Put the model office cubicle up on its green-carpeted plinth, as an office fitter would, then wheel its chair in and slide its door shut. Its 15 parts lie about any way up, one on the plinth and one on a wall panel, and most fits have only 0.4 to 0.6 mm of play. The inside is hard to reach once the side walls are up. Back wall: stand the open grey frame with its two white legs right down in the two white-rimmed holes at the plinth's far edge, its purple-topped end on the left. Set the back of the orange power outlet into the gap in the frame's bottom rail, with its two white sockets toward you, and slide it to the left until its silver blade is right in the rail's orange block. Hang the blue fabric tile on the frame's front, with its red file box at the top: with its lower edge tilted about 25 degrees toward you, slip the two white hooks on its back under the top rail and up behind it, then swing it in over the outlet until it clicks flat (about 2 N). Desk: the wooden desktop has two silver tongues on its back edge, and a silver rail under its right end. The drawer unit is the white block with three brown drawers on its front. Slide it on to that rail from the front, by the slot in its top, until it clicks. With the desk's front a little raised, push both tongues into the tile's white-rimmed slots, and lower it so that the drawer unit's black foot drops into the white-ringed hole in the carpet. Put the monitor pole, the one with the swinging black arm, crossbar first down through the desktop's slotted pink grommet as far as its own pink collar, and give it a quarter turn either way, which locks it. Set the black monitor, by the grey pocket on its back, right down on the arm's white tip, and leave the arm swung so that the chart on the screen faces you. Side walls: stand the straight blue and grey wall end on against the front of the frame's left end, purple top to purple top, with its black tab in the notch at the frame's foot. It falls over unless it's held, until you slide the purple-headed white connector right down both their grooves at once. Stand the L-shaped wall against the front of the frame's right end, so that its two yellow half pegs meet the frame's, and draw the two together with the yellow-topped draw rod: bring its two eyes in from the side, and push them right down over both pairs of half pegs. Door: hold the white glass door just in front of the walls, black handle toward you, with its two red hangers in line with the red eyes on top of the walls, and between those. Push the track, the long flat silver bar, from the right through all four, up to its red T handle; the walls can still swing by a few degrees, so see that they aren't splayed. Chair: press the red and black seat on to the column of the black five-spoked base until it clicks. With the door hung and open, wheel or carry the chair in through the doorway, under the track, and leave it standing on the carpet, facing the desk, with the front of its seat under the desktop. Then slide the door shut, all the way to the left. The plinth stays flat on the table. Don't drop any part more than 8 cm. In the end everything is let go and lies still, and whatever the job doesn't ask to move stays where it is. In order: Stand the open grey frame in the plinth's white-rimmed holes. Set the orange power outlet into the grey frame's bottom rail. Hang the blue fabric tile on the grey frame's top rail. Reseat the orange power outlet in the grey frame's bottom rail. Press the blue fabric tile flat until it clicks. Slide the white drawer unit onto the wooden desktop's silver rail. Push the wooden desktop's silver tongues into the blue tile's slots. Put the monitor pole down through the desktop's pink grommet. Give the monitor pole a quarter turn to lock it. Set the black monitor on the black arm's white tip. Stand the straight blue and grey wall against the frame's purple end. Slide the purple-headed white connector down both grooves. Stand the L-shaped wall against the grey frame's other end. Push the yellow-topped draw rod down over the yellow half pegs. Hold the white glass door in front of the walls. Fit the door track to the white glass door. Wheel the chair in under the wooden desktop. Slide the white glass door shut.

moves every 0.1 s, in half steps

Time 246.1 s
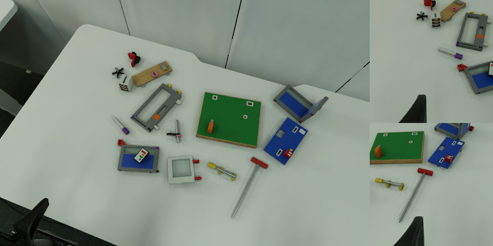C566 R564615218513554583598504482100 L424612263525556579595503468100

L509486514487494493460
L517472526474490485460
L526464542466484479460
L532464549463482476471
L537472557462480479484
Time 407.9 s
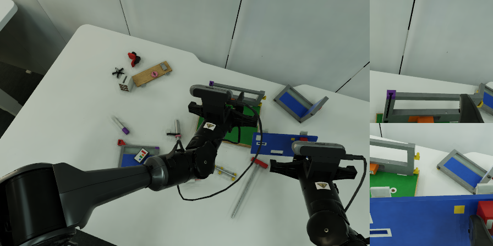C566 R570636295520554582598487485016 L531625324547531582587470461037

R472506551500504506490 L492448494490516488500
R468512558500504506490 L485448492490518488500
R461518569499506509490 L481436487488522487500
R470510550500504506490 L488452489491516490500
R470512550497502505490 L479454488491514492500
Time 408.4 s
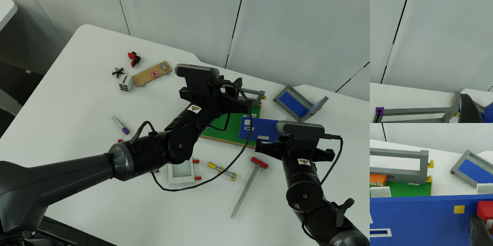C566 R565641306521557580598491481016 L526612324558530576580459455037

R466516557497502505490 L471454482489516493500
R460522567498502507490 L465444475489520493500
R467516548498502507490 L475460481492516494500
R466520546498500507490 L469464476491514497500
R461524550498500507490 L461468470489514499500
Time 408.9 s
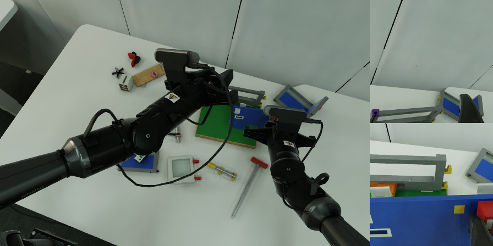C566 R561646315521560577597494478016 L520601322565529570573453451037

R452530559498500507490 L451460463489516499500
R461520542498498507490 L466470473491512499500
R461520537498498507490 L461478470492512501500
R460522540498498507490 L453482465489512504500
R450528547499498509490 L440478456487514504500
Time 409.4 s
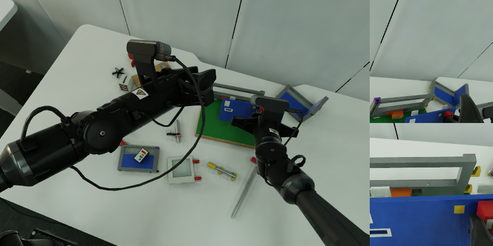C566 R555653324520563575597498476016 L510593316571532563569450447037

R458520534500496506490 L458486467490510503500
R465516528499496504490 L455492464491508505500
R471512528499496504490 L447498458490508507500
R470514531500496506490 L436498449488508508500
R472506524501496504490 L453500465490506507500
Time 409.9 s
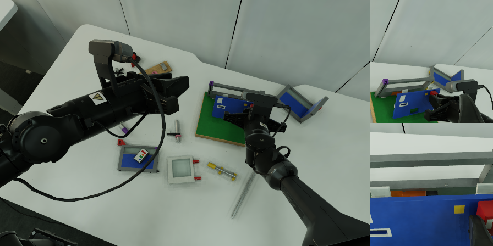C566 R551661330519565573597500475016 L496588308573537557567449447037

R476508522501496504490 L453506465490504509500
R477508526501494504490 L445512459488504510500
R481512531501496504490 L432514452487502512500
R483506524501494504490 L453512465488502510500
R485498517503494503490 L452516463488500510500
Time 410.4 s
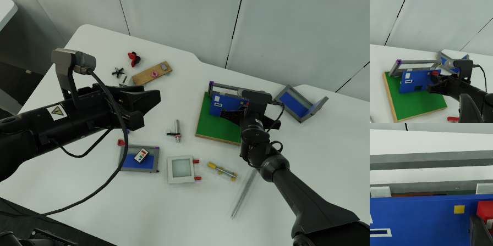C566 R549664333519566573597500474016 L485587301572543555570450448037

R487492511503494503490 L445522459487498512500
R488492508 L437524455487498512500
R490492507 L451522465488498510500
R490492507 L461522470490498509500
R490492507 L466522473490498509500
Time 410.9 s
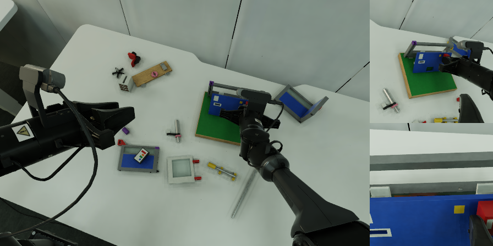C566 R549664334518566573597501475016 L474589294567550555574452453037

R493492504 L467522475490498509500
R497494503 L472520477492498507500
R499496503 L477518482492498507500
L483516485493498504500
L485514486493500504500
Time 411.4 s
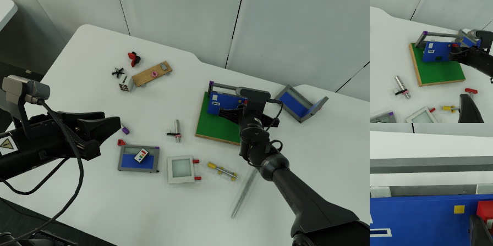C566 R548664335517565574597501477016 L468591291563554555577454456037

L486514488493500504500
L488514487493500504500
L489514487493500504500
L494512489495500504500
L498510492
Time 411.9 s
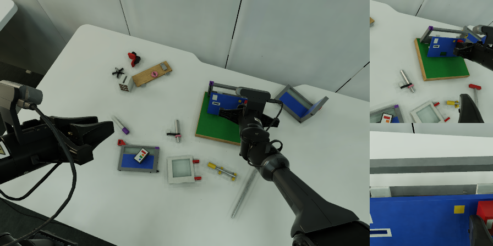C566 R548664335517565574597501477016 L465592289562556555579455458037

L500510494
L503508495
L503508495
L505508494
L503506495
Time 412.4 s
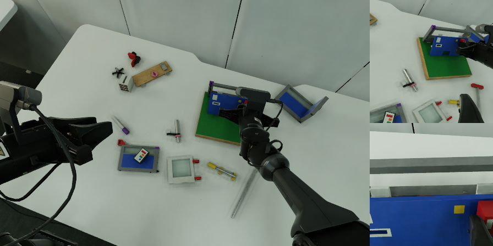C566 R548664335517565574597501477016 L465593289561557555579455459037

L503506497
L504504499
hold
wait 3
R504500505499502498490
R507500510
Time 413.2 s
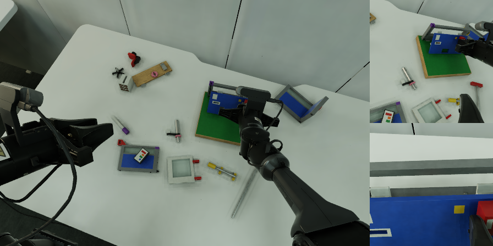C566 R548663335517565574597502476016 L465593288561557554579455459037

R509500514
R506506513
R506508513503502495490
R506506513509502495490
R507504510513502496490
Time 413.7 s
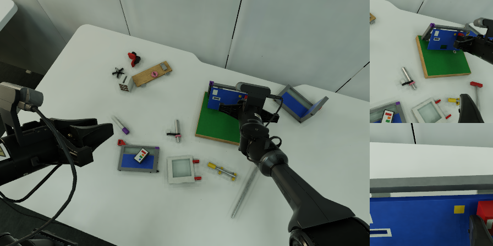C566 R548663338517564575597502476016 L465593288561557554579455458037

R507504508517502495490
R507508502513502494490
R506510498511502494490
R503506495508500493490
R502504493508500493490
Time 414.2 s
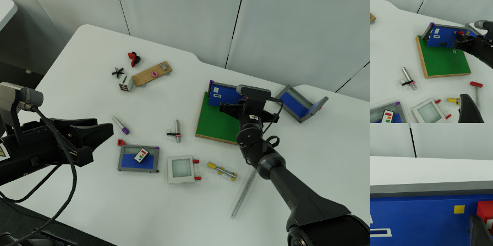C566 R549662340518555581597503476016 L465593288561557554579455458037

R500504494510500493490
R499504496512500492490
R497504497509500495490
R497504497505500496490
R496504495
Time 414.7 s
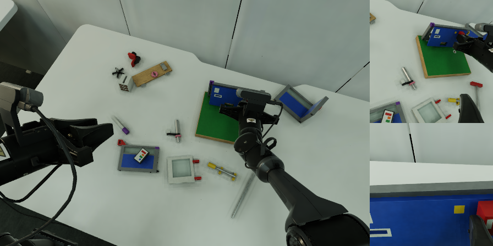C566 R549662340519551584597503476016 L465593288561557554579455458037

R496504495
R496504495
R497504497
R499504498
hold
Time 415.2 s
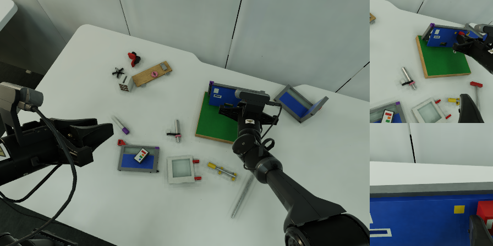C566 R549662340520550584597502476016 L465593288561557554579455458037

hold
hold
hold
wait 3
R503496501
R506494500499502498490
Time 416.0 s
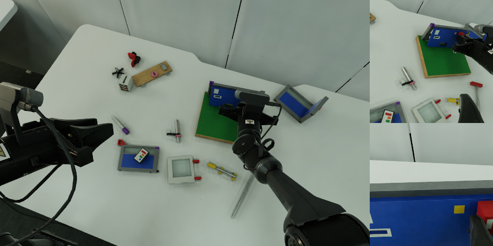C566 R549663339520550584597501476016 L465593288561557554579455458037

R505498503510502497490
R503500503520500496490
R501500504522500497490
R497500503518500496490
R497498503512500498490
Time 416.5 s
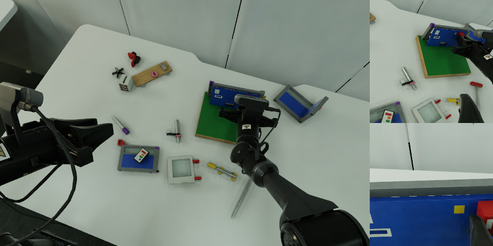C566 R550663340522541589597501476016 L465593288561557554579455458037

R499496503506500498490
R501496502
R501494502
R501496502
R501496502
R501496502
R501496502
R501496502
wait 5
R500492500490500503490
R502488499479502507490
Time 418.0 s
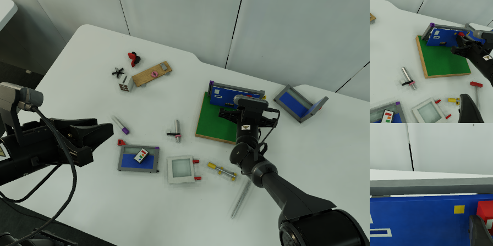C566 R549663340522542588597500476016 L465593288561557554579455458037

R500492500489500504490
R501496502503500501490
R501502502511500501490
R502506499512500498490
R503504497508500499490
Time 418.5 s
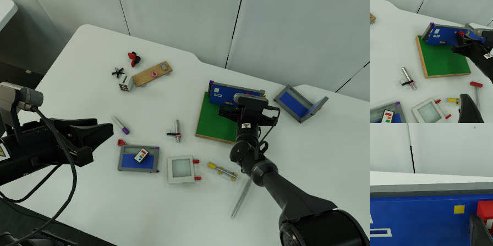C566 R549662341521540589597501476015 L465593288561557554579455458037

R503502497
R503502497
R503502497
R503502497
hold
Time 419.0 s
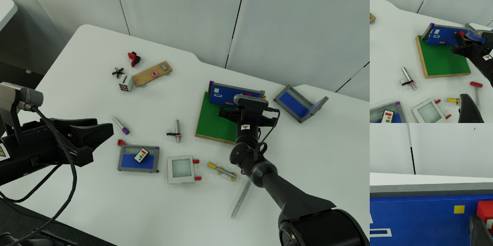C566 R549663340521539590597501476016 L465593288561557554579455458037

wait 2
R502502499
R500504500502500499490
R500504500508500498490
R500504500511500496490
R498504501510500497490
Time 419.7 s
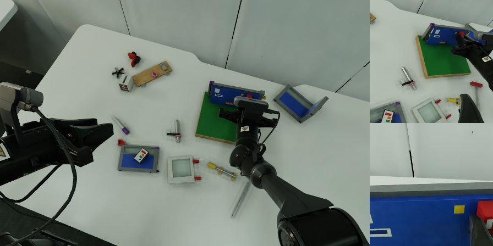C566 R550663340522535591597501476016 L465593288561557554579455458037

R498504501
R496502501
R496502501
R496502501
R496504501
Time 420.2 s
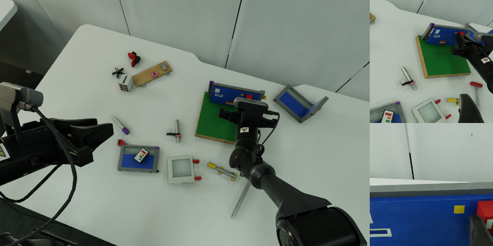C566 R550663340522534591597501476016 L465593288561557554579455458037

hold
hold
hold
hold
R498502501500500500514
R498502501500500500511
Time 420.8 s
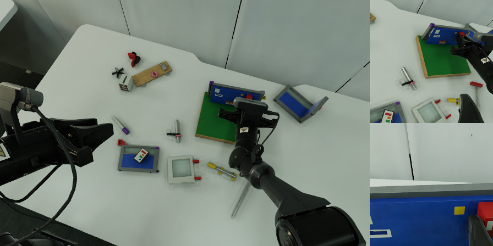C566 R550663341523533592597501476022 L465593288561557554579455458037

R497502499498500501508
hold
hold
hold
R497496484
R495492470
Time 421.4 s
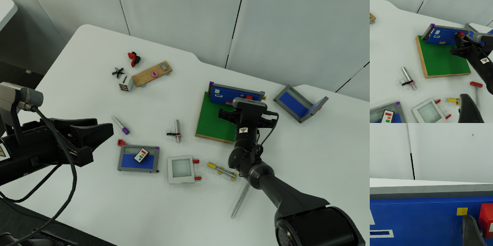C566 R549663340522534592597501476026 L465593288561557554579455458037

R486488462499498503500
R483484461502496506500
R476484478501494510500
R473486494502490512500
R455490510497482518500
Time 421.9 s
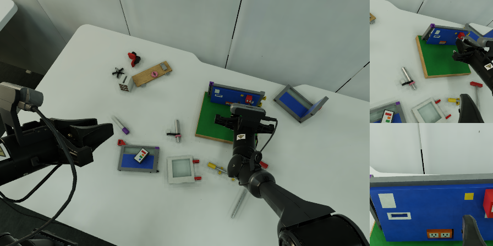C566 R545661335517535592598505480026 L465593288561557554579455458037

R442496516493474523500
R428498519488470527500
R426496519484468528500
R435498514476470524500
R442504510469472522500
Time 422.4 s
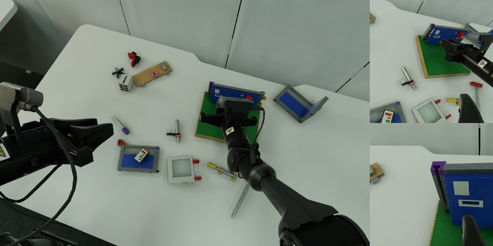C566 R528662338490546588598521500026 L465593288561557554579455458037

R469510501462480512500
R492516494456486506500
R528524489456498493500
R551526488457508489500
R551520490471512488500
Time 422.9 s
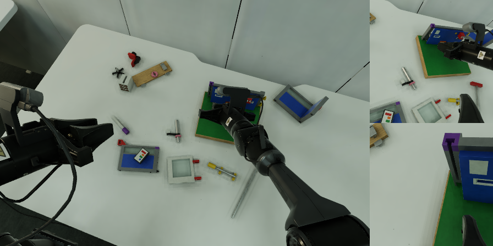C566 R526666336482567572597524502026 L465593288561557554579455458037

R566526490474520483500
R575538487474522479500
R563536488478520484500
R568536489480520483500
R568534491482522483500
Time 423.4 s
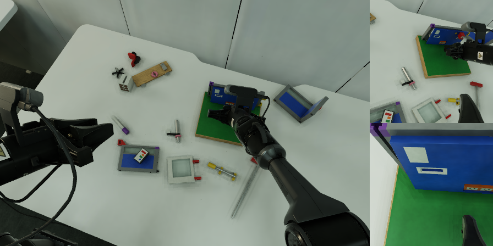C566 R538671334500579561599510487026 L465593288561557554579455459037

R563526493487520485500
R558520503490518488500
R550514511493514490500
R547510515493512492500
R537508509496508493500
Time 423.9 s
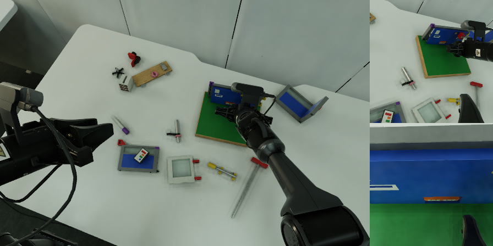C566 R545674336511582557597502478026 L465593288561557554579455459037

R528506508496506495500
R522506510497504497500
R523504514
R521504514
R521504512
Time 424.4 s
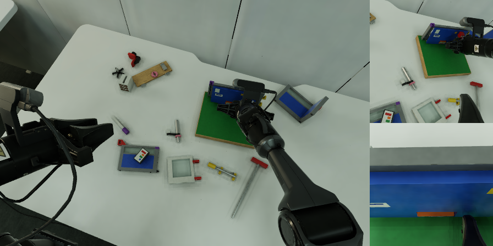C566 R547674339513582556597501478026 L465593288561557554579455458037

R520504510
R519504507
R519502500
R516504497
R516504497
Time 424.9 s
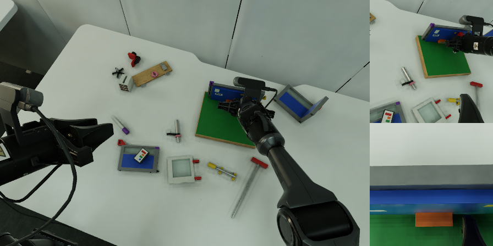C566 R548674340513582556597500478026 L465593288561557554579455459037

R516504497
R516504497
R512504498
R508504498
hold
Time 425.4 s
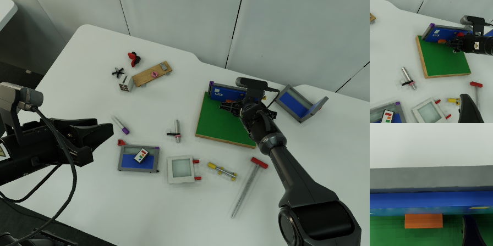C566 R549675340514582555597500476026 L465593288561557554579455459037

hold
hold
L500512527496498508519
L500524554495496516519
L500522554495498516509
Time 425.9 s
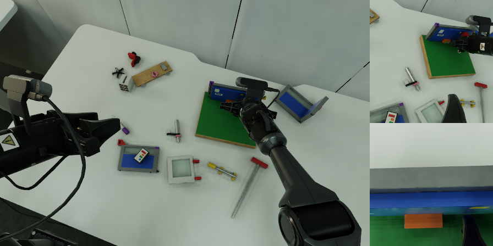C566 R549675340514582555597500476026 L466594292559560554580456460055

R497500490 L496528560494498521500
R494500481 L493538565493498523500
R494498481 L492532555494498521500
R494486481 L488536556492498521500
R490476480 L486540561493498523500
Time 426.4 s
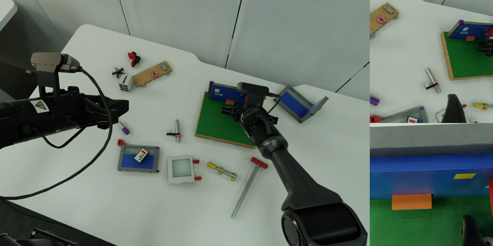C566 R551676335515584553597499475026 L466601305549570551587465465055

R487476485504496501500 L487536550493498519500
R489464487507496502500 L483542554492498521500
R491452484507496502500 L481546559490498522500
R492454488506496500500 L482538548493500519500
R499440484506496500500 L478540545493500519500
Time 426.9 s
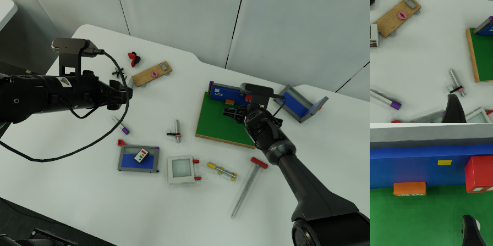C566 R551670332514583554597500475026 L465610317540578548591473469055

R503428476506496500500 L478540545493500517500
R506420473506496500500 L477542547491500518500
R511416467506496500500 L474546544491500518500
R513418462 L473546542491500518500
R516422457 L472548543491500518500
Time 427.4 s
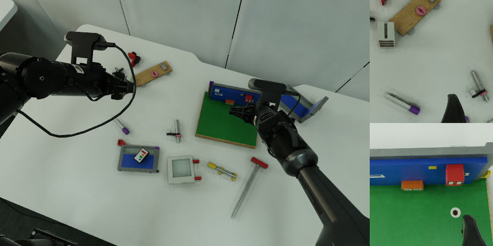C566 R552654326513581558597501477026 L462619326532584543594480471055

R518426452502498499500 L471548541491500518500
R519428446504498501500 L468550539491500518500
R520430443 L468550539491500518500
R519432441504498501500 L468552537490500516500
R517434440 L467552534488502516500
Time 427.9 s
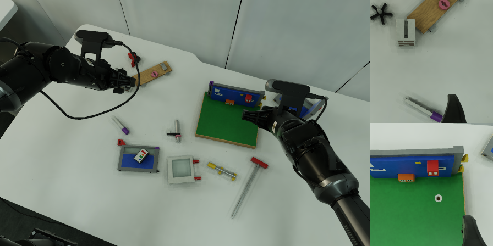C566 R556639316512579560597503478026 L458630335523590538595487473055

R516438438504496499500 L464552532488502516500
R517442434 L464550532490502516500
R516444430504496499500 L467550534490500514500
R515446428 L467550534490500514500
R515448428504496501500 L472550536490502514500
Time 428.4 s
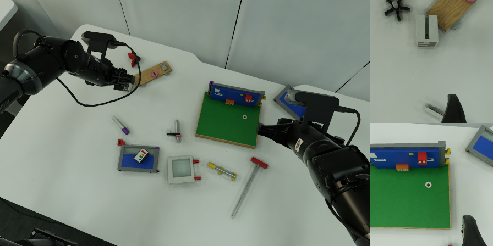C566 R559627304511577563598503480026 L454640342517593533596492474055

R517450428506496500500 L475548539492502513500
R517450428506496500500 L477546541491502511500
R515450428506494500500 L480544544492502509500
R514452426506494500500 L483542547492502509500
R512454425506492498500 L485540547494500508500
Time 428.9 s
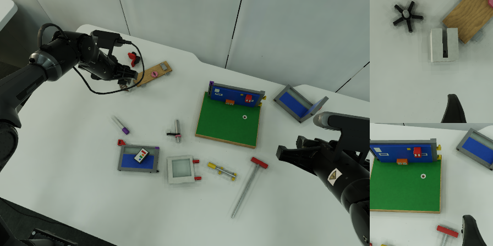C566 R563615288508574567598505483026 L452651353512595528596496474055

R509458424508492498500 L489542545494500508500
R507460422508490498500 L489544543494500508500
R504464425508490499500 L487542540494500508500
R502476447506492500500 L487528525494500506500
R498484454506494498500 L487524519495500506500
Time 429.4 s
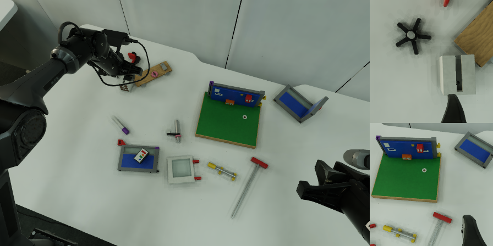C566 R565606274504569572599506488026 L452659361509596525596498474055

R496488459504494499500 L486520517495500506500
R496488459504494499500 L486520517497500505500
R497490465504494499500 L485518513495500506500
R497492471504496499500 L485516511497500505500
R497494476504496499500 L485512507
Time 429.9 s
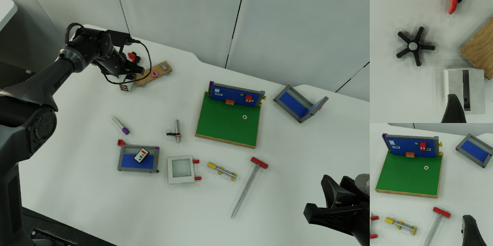C566 R564604267503567574600505492026 L452664364508597524596499474055

R498496480 L485510507
R498496480502496499500 L486508509
R498496482 L486506509497500505500
R496496482502496499500 L485506507
R496500489 L486504502
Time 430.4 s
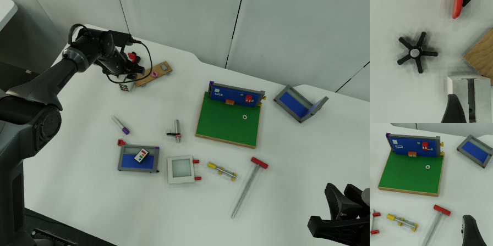C566 R564602264502565576600505494026 L452666366508597524596499474055

R498502492 L487502500
R499502496 L487498498
L487498498
L487496498
L487498498
